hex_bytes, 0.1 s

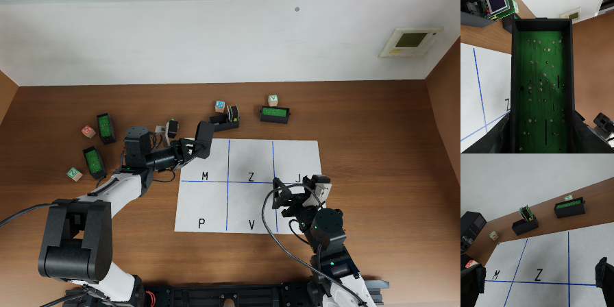R 167 733 286, -30 22 93, 88 45 18, 96. L -84 740 391, 87 28 41, 36 -92 -15, 40. Camera 899, 0 89 45, 100 0 0

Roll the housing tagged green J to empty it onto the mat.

7BE79588F89A79195100078283E84674D7F27AEBAB
